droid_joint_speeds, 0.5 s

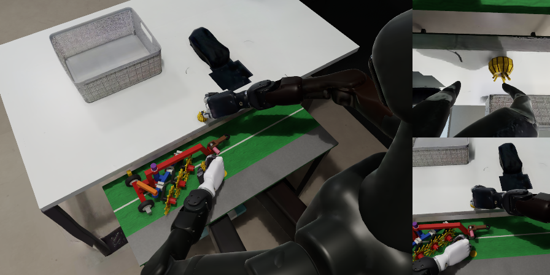R joints -68 -19 82 31 -82 -7 -9, 565 19 42, 71 7 -70, -10 99 -1, 56, tips 1 78 170, -1 147 184, -14 93 121, -32 100 124, -51 106 119. L joints -26 33 -61 9 123 5 8, 437 108 -83, 85 7 -53, 6 -100 -3, 35, tips -4 95 164, -4 152 169, 12 111 112, 28 109 113, 48 110 110. Camera -14 345 882, 48 -26 -84, -47 -88 0

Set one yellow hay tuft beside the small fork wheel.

[0.00, 0.00, 0.00, 0.00, 0.00, 0.00, 0.00, 0.36, 0.000, 0.000, 0.000, 0.000, 0.000, 0.000, 0.000, 0.000, 0.000, 0.000, 0.000, 0.000, 0.000, 0.000, 0.000, 0.02, -0.06, -0.01, 0.16, 0.03, 0.08, 0.07, 1.00, 0.000, 0.000, 0.000, 0.000, 0.000, 0.000, 0.000, 0.000, 0.000, 0.000, 0.000, 0.000, 0.000, 0.000, 0.000]
